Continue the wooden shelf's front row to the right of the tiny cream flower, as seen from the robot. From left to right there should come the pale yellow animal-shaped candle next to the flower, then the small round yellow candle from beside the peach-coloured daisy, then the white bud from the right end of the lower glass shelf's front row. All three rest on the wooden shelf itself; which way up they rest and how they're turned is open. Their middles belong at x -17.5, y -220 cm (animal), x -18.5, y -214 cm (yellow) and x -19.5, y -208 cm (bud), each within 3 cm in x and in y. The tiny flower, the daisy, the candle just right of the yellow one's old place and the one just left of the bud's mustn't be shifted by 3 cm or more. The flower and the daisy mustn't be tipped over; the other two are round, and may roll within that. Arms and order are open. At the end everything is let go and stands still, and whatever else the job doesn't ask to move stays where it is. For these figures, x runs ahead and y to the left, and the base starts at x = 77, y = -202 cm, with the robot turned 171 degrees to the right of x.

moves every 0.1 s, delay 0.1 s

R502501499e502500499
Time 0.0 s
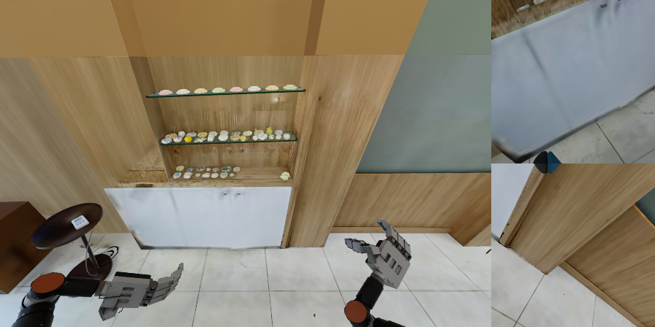C532 R627670360486573567401496485142e623639258 L397693339474537589596504526144e380644251 E500532

R509502497499499499500e507500496
R518503494499499497500e515500491
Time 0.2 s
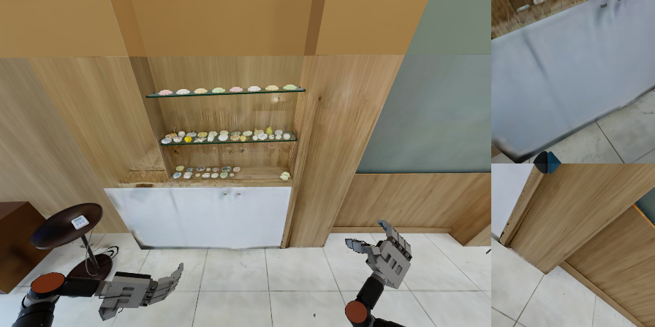C532 R628670360486573567401496484142e624639257 L397693339474537589596504526144e380644251 E500532

R527505491499498496500e522500488
R534504488498497494500e530498483
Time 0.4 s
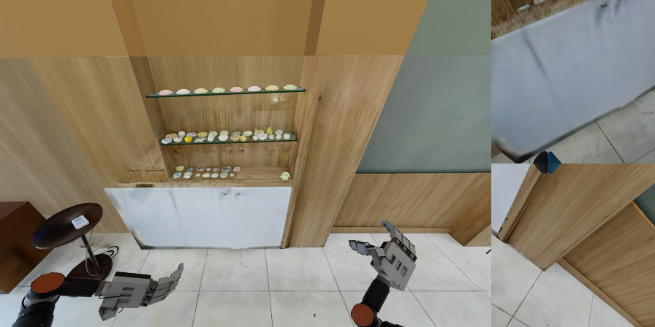C532 R632671358487574566401498483142e628639255 L397693339474537589596504526144e380644251 E500532

R541502484497497492500e535495478
R547499482496496491500e541491474
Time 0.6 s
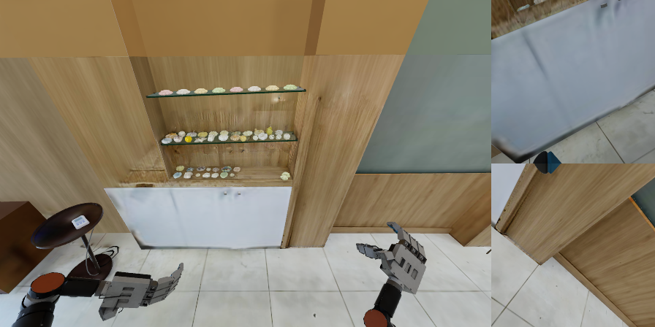C532 R640672355489576565402503481142e635638251 L397693339474537589596504526144e380644251 E500532

R550494479496494489500e545486471
R551488477496493487500e547480469
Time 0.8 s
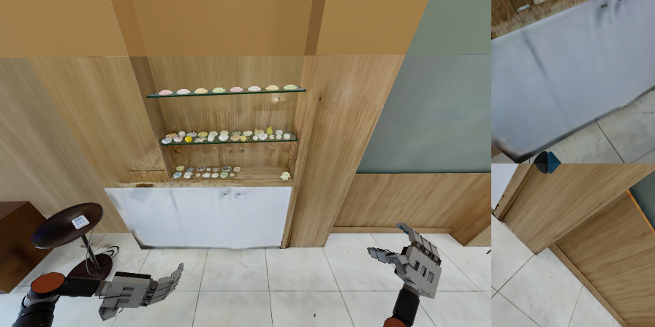C532 R650671351493578562403509476141e644636245 L397693339474537589596504526144e380644251 E500532

R550481477495492486500e548473468
R547474477495490484500e549466468
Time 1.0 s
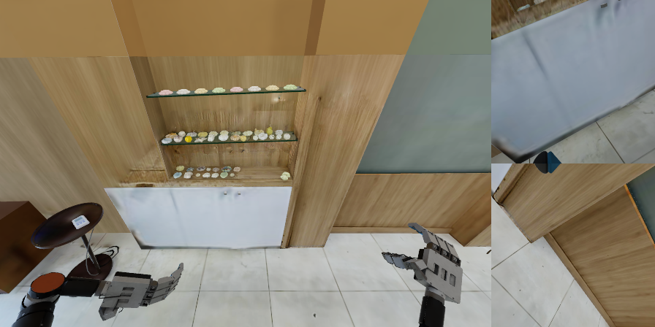C532 R661668346497581559406518470141e655631238 L397693339474537589596504526144e380644251 E500532

R542467477494488481500e548457469
R534462479493486478500e546449472
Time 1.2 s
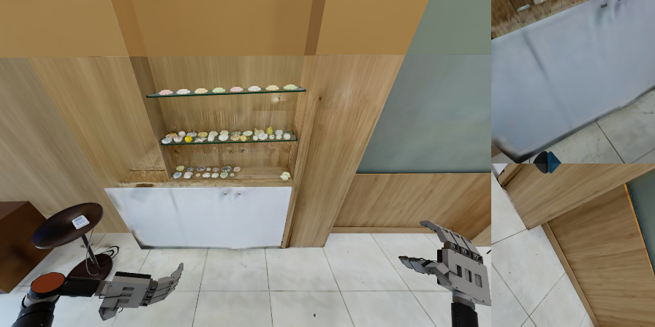C532 R670662341503583555412529461141e665622230 L397693339474537589596504526144e380644251 E500532

R525458481493485477500e542442476
R514458484492483476500e536437482
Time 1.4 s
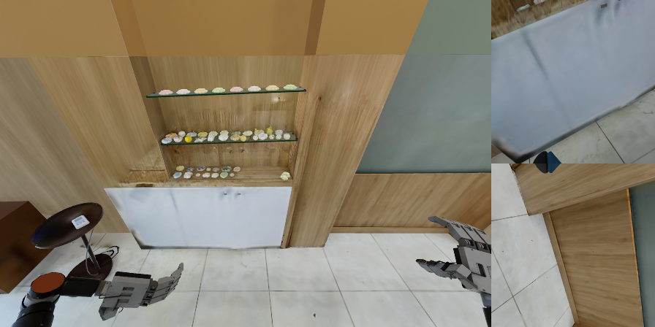C532 R676653337511585551423540450141e675611224 L397693339474537589596504526144e380644251 E500532

R504459486490481475500e531432487
R494460488489480473500e526427494
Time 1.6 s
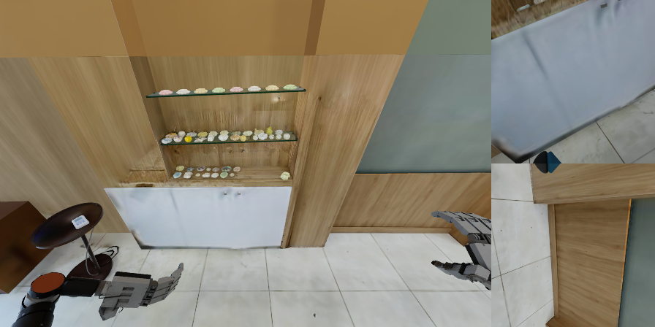C532 R678644333520586547440549437141e682597221 L397693339474537589596504526144e380644251 E500532

R484465489489478472500e519426502
R477472490489477473500e511429509
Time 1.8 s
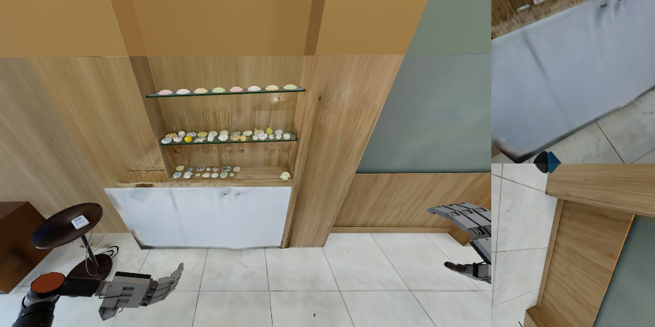C532 R675636331531585544462553424141e687581220 L397693339474537589596504526144e380644251 E500532

R471477490489476472500e505429516
R468484489489477473500e499434521
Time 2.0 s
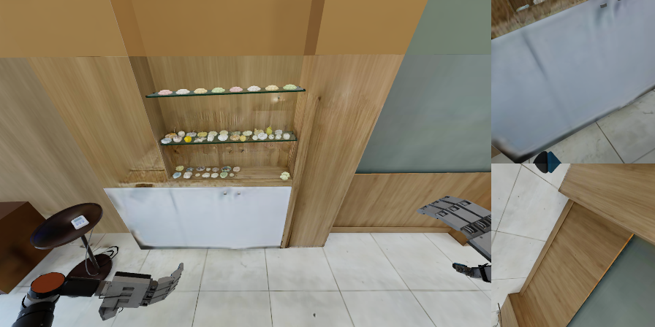C532 R670630329540581543487551415140e689566222 L397693339474537589596504526144e380644251 E500532

R466490488489476473500e493438525
R467493488491476474500e490444529
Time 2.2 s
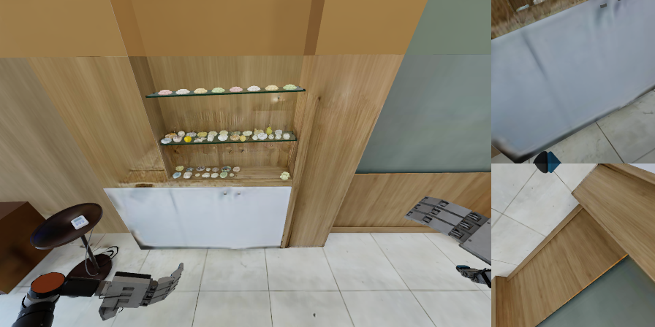C532 R662628326549575544513543411140e689552227 L397693339474537589596504526144e380644251 E500532

R468501486491478478500e486453531
R469502486492478479500e483458530
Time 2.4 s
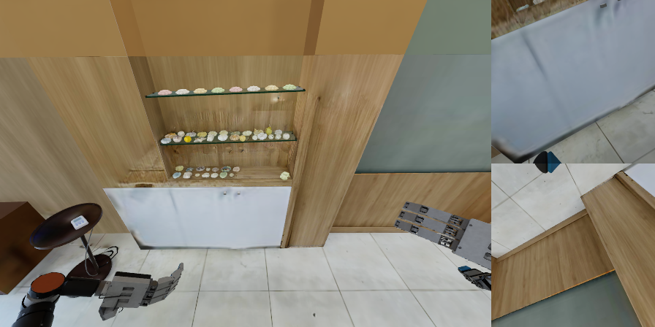C532 R655627324554569548536532412140e686540234 L397693339474537589596504526144e380644251 E500532

R473503487493479481500e483466529
R477504487494482484500e483472526
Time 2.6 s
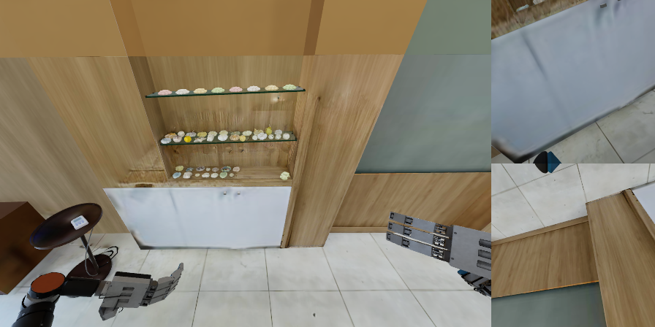C532 R649628321556563553554520418140e683532240 L397693339474537589596504526144e380644251 E500532

R480504489496485488500e484479523
R484504491497487491500e487485519
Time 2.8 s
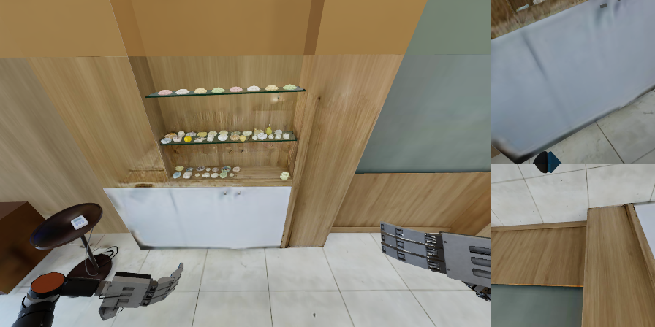C532 R644629318556559558566510426140e679526246 L397693339474537589596504526145e380644251 E500532

R489504493497490493500e490489514
R493502496498495496500e494494507
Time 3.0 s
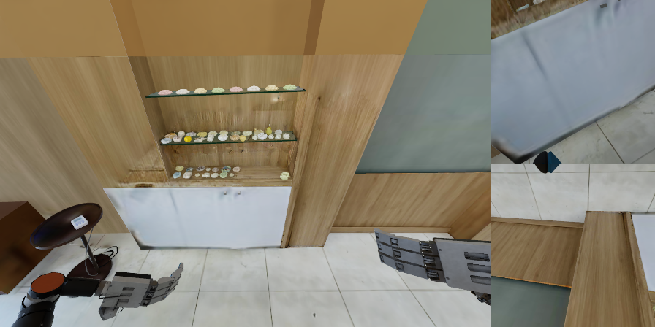C532 R641630316554557561573503432140e677523249 L397693339474537589596504526145e380644251 E500532

R497500498e498498502
hold
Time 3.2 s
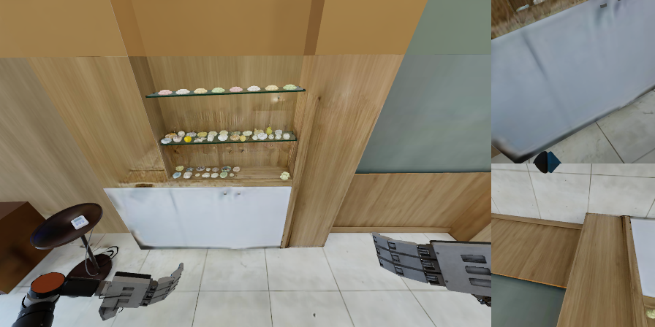C532 R640630316554557562575501434140e676522251 L397693339474537589596504526145e380644251 E500532

hold
hold
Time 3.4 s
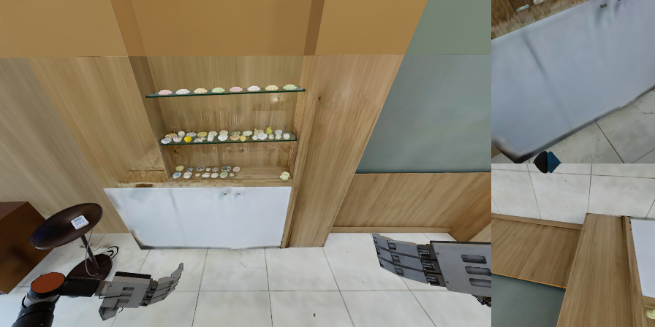C532 R640630315554557562575501434140e675522251 L396693339474537589596504526145e380644251 E500532

hold
B504503500
B508506500
B512508500
B515511500
B517512500
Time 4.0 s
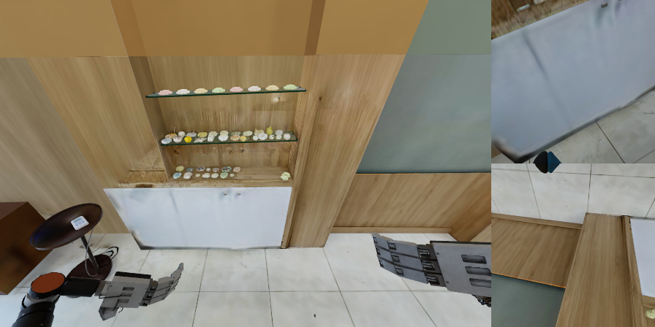C532 R639630316554557562575501434140e675522251 L396693339474537589596504526145e380644252 E500532

B517513500
B517513500
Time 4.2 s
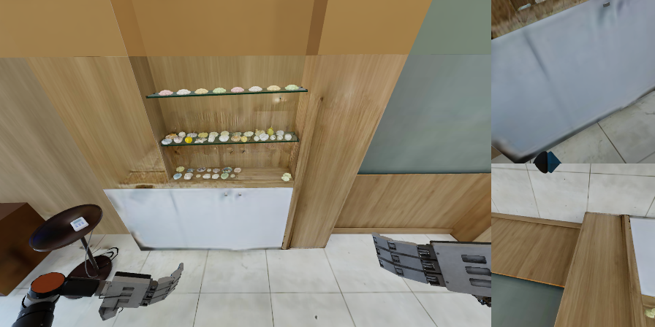C532 R637627314554557562575501434140e673518249 L394690336474537589596504527145e378641248 E500532

B517513500
B517513500
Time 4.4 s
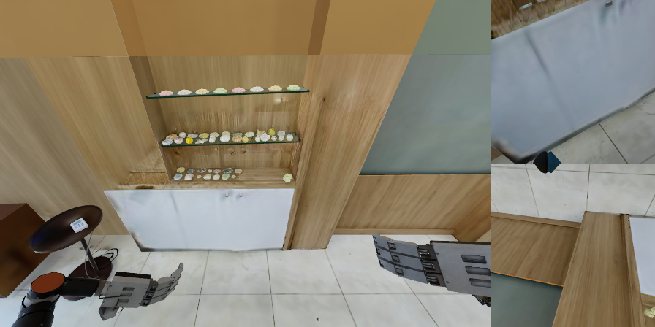C532 R635628315554557562575501434140e671520250 L392691338474537589596504526145e376642250 E500532

B517513500
B518513500
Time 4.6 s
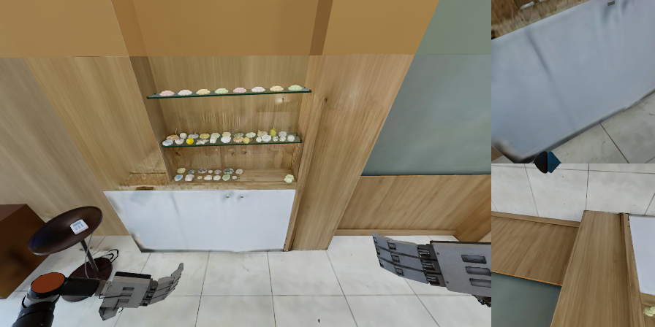C533 R635628313554557563576501435140e671520249 L391691335473537589596504527145e376643247 E500532

B518513500
B518513500
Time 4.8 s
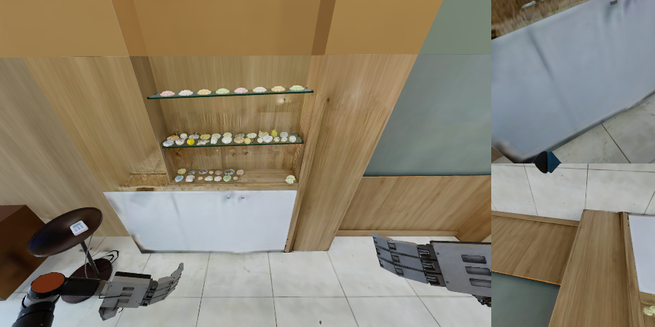C532 R635626313554557562575501434140e671518248 L392689336474537589596504526145e376640249 E500532

B517513500
B517513500
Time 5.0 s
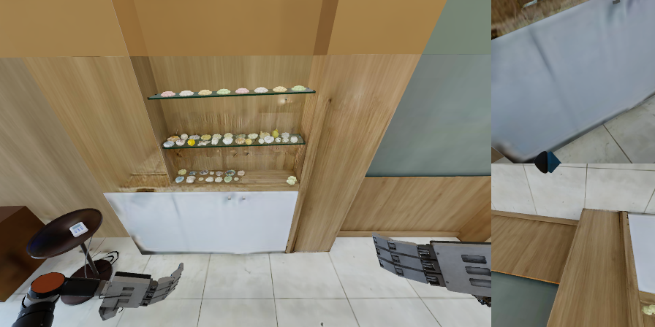C532 R632627313554557563576501434140e669519248 L389690334473537589596504527145e373642246 E500532

B517513500
B517513500
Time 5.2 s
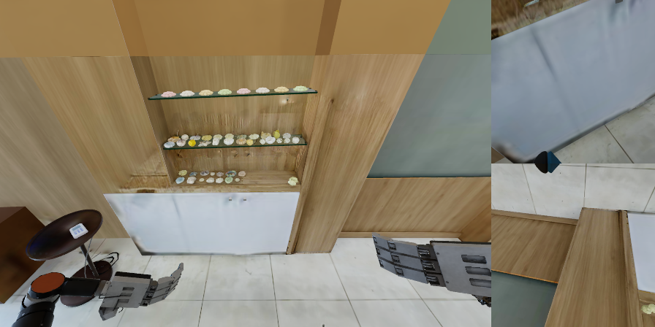C533 R632633314554557562575501434140e668525249 L389696337474537589596504526145e373648249 E500532

B517513500
B517513500
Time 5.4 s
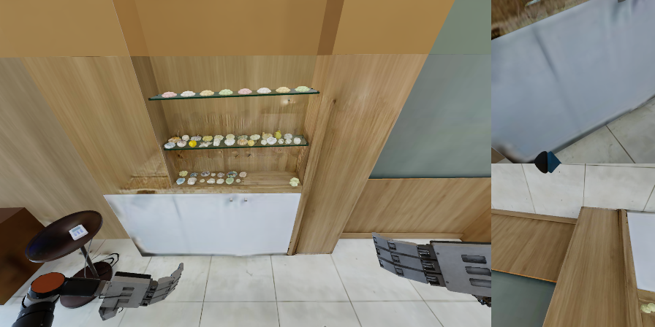C533 R636632310554557563575501434140e672524245 L393695332474537589596504527145e377647244 E500532

B517513500
B517513500
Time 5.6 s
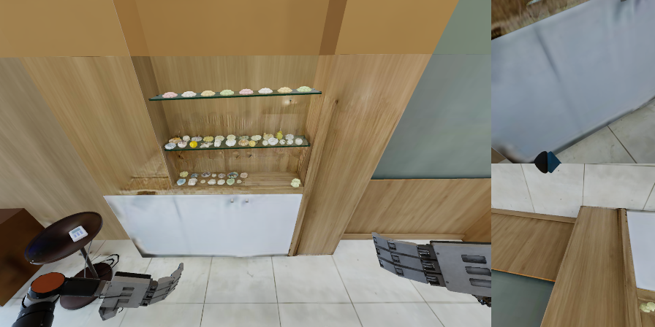C533 R640629310553557563576501435140e677521245 L397692330473537589596504527145e382643243 E500532

B517513500
B517513500
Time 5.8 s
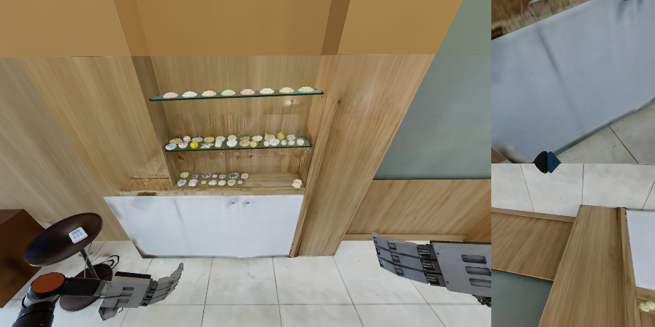C532 R633625311554557562575501434140e669517246 L389688334474537589596504526145e373640246 E500532

B517513500
B517513500
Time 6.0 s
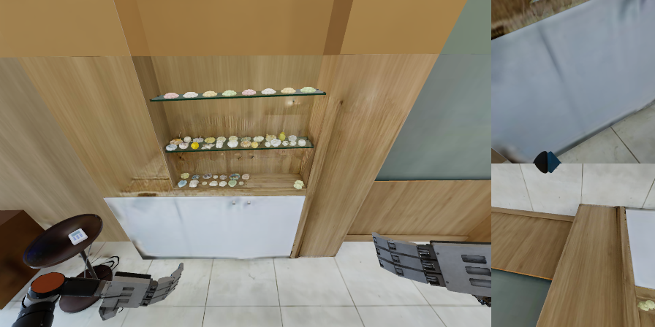C532 R634629314554557562575501434140e670521250 L391692338474537589596504526145e374644250 E500532

B517513500
B517513500
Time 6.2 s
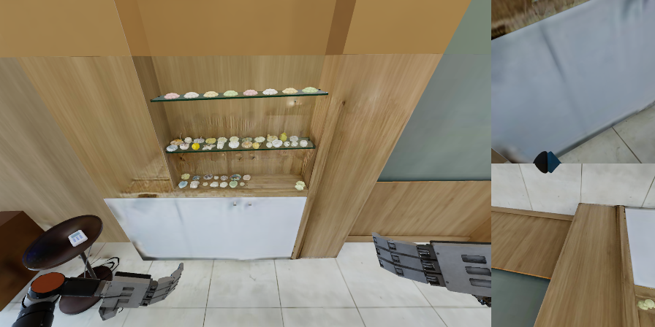C533 R635630313554557563575501434140e672522249 L392693335474537589596504527145e376644248 E500532

B517513500
B517513500
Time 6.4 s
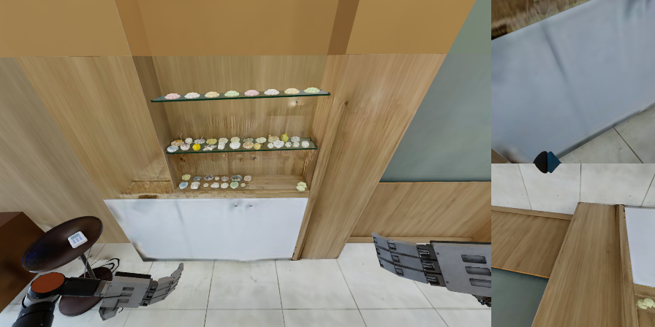C533 R637630315553557563576501435140e674522250 L394693335473537589596504528145e379645247 E500532

B517513500
B517513500
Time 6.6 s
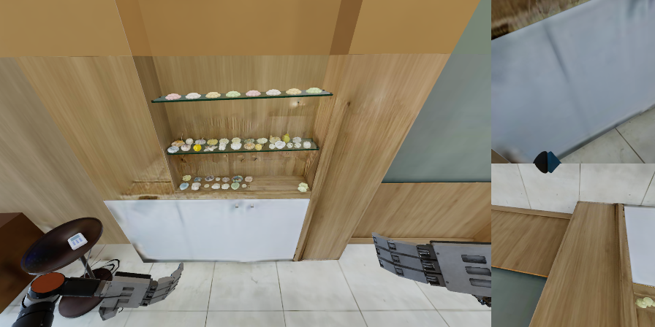C532 R637627313554557562575501434140e673519249 L394690336474537589596504527145e378642248 E500532

B517513500
B518513500
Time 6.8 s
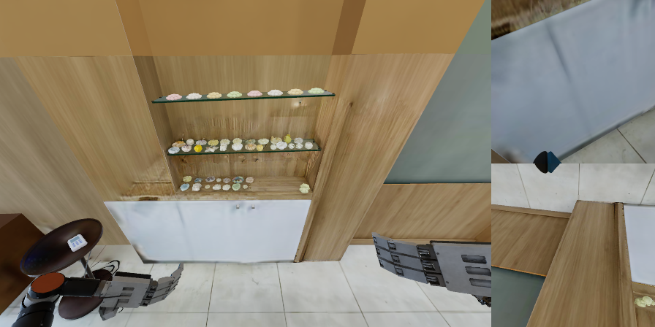C532 R636627314554557563576501435140e673519250 L393690336473537589596504527145e377642248 E500532

B518513500
B518513500
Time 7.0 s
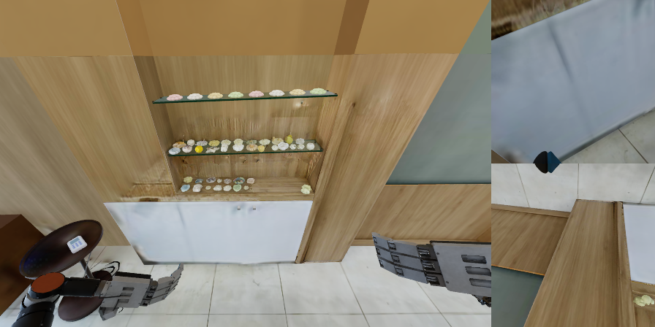C532 R636627320554557563576501434140e673519255 L393690342473537589596504527145e377642254 E500532

B517513500
B517513500
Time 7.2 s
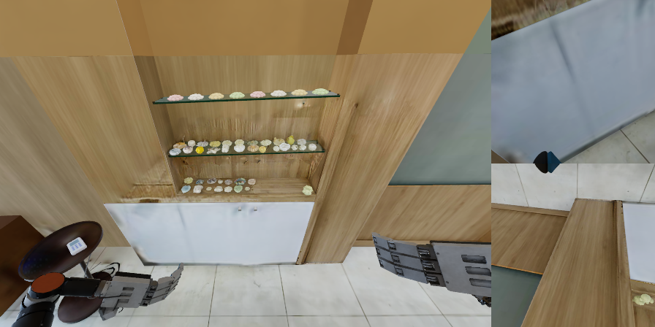C533 R637628315553557563576501435140e673520250 L393691334473537589596504528145e378643246 E500532

B517513500
B517513500
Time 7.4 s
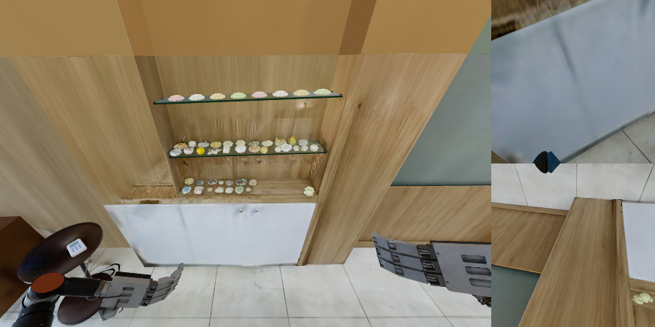C532 R633633313554557562575501434140e669525248 L390696336474537589596504526145e374648249 E500532

B517513500
B517513500
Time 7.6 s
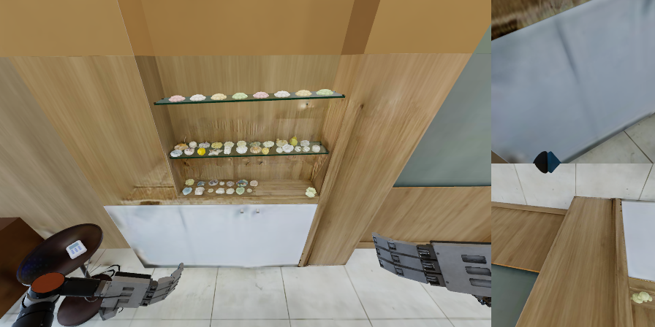C532 R638625319553557563576501435140e675517254 L394688339473537589596504528145e379640251 E500532

B517513500
B517513500
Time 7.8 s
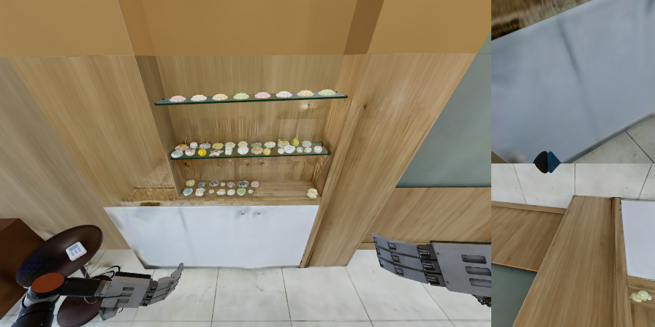C532 R638625319553557563576501435140e675517254 L394688339473537589596504528145e379640251 E500532

B517513500
B517513500
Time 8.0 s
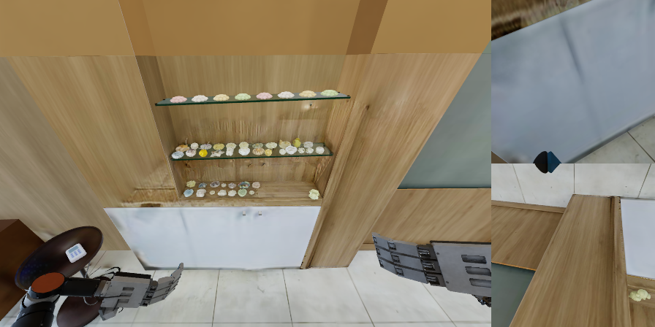C531 R638625319553557563576501435140e675517254 L395688339473537589596504528145e380639251 E500532

B517513500
B517513500
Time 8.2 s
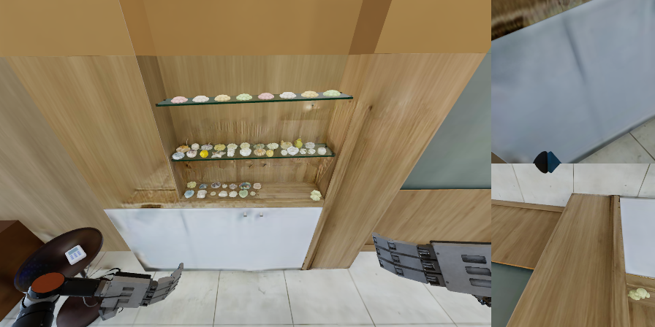C532 R638628317553557563576501435140e675520252 L395691337473537589596504528145e380642249 E500532

B517513500
B517513500
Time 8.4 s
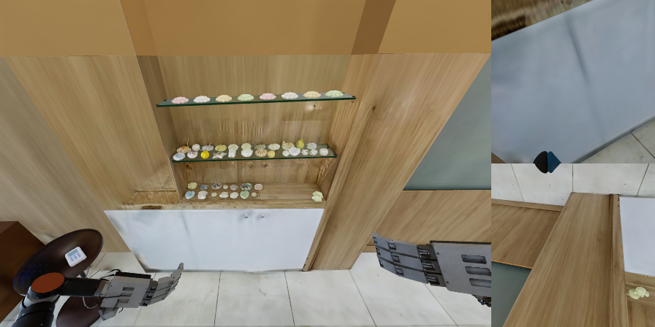C532 R638629311553557563576501435140e675521247 L395692331473537589596504528145e380644243 E500532

B517513500
B517513500
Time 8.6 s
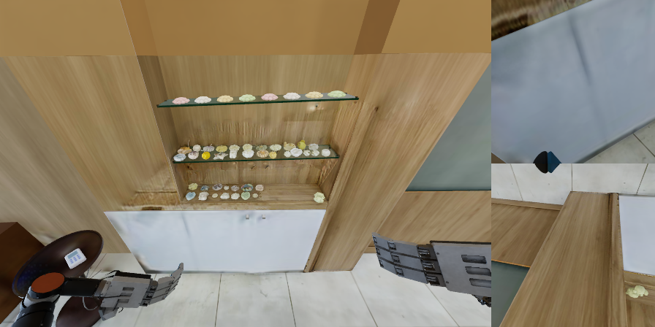C533 R635628313554557562575501434140e671520248 L392691336474537589596504527145e376643248 E500532

B517513500
B517513500
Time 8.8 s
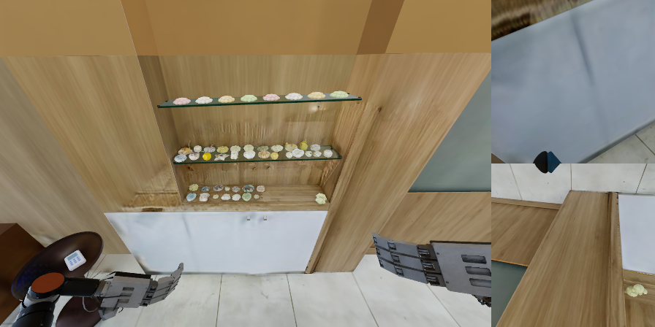C533 R636630313554557562575501434140e672522248 L393693336474537589596504526145e377644248 E500532

B517513500
B518513500
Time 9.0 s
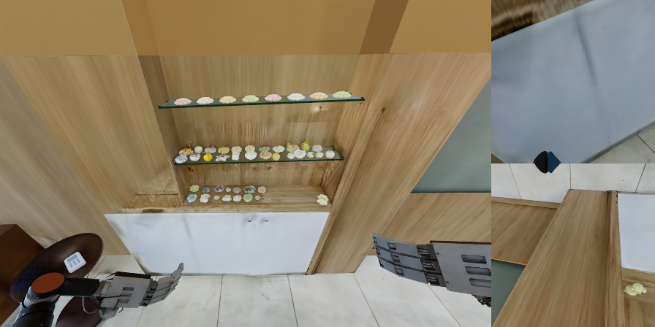C533 R637628314553557563577501436140e674519250 L393691332472537589596504529145e379642244 E500532

B518513500
B518513500
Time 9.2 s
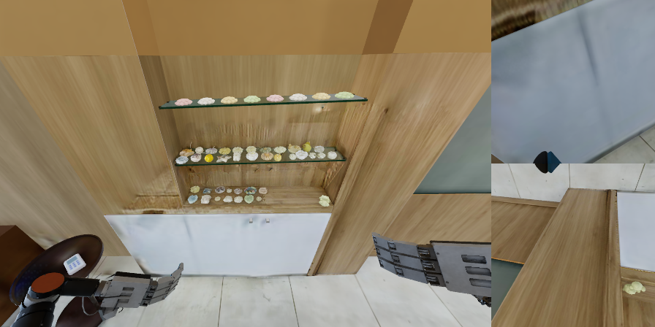C532 R637628316554557563576501435140e674520252 L394691338473537589596504527145e378643250 E500532

B517513500
B517513500
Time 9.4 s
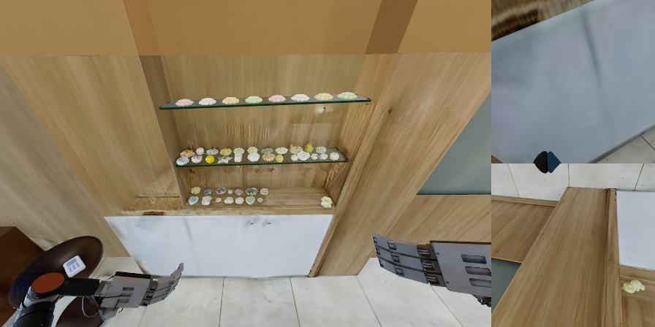C533 R637629319553557563576501435140e674521255 L394692340473537589596504527145e379644252 E500532

B517513500
B517512500
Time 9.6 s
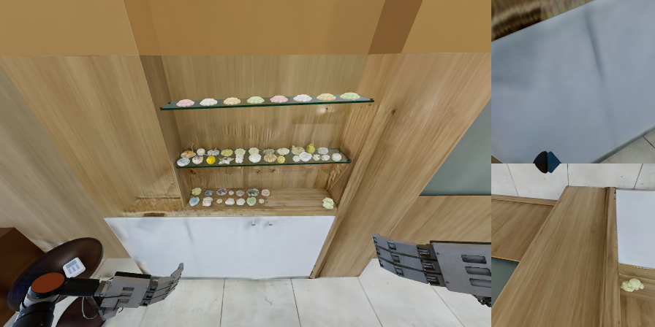C533 R636627314553557563576501435140e673519249 L393690335473537589596504527145e378642247 E500532

B517513500
B517513500
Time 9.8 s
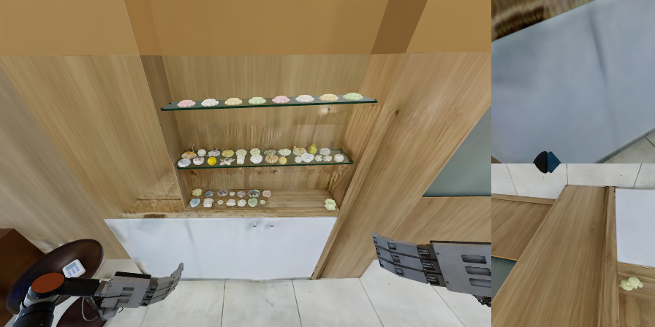C533 R636627314553557563576501435140e673519249 L393690335473537589596504527145e378642247 E500532

B517513500
B517513500
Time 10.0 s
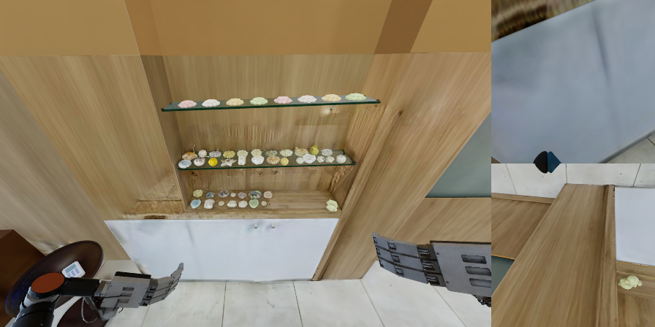C533 R637629312554557562575501434140e673521247 L394692335474537589596504526145e378644247 E500532

B517513500
B517513500
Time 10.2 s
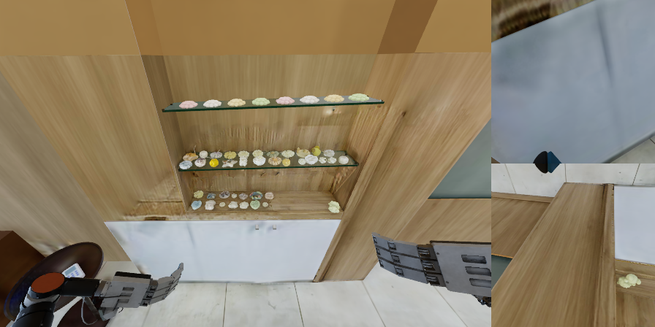C533 R639628314553557563577501436140e677520250 L396691332472537589596504529145e382643244 E500532

B517513500
B517513500
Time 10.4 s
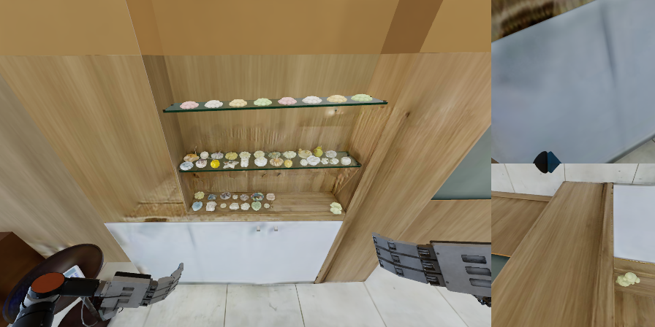C532 R636627316553557563576501435140e673519251 L393690336473537589596504527145e377642249 E500532

B513510500
B509507500
